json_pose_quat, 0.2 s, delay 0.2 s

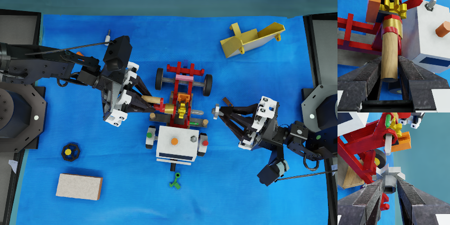R -15 -115 130, 38 92 -15, 38 -1 92, 15. L 4 54 132, -27 -84 -47, -92 9 37, 13. Camera -136 20 657, 23 -1 -97, 1 -100 1
{"right": {"position": [-0.015, -0.115, 0.130], "rotation": [0.007, 0.280, 0.704, 0.653], "gripper": 0.015}, "left": {"position": [0.004, 0.054, 0.132], "rotation": [0.471, 0.643, -0.568, 0.206], "gripper": 0.013}}

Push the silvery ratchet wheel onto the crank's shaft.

{"right": {"position": [-0.022, -0.105, 0.129], "rotation": [0.011, 0.286, 0.684, 0.672], "gripper": 0.000}, "left": {"gripper": 0.000}}
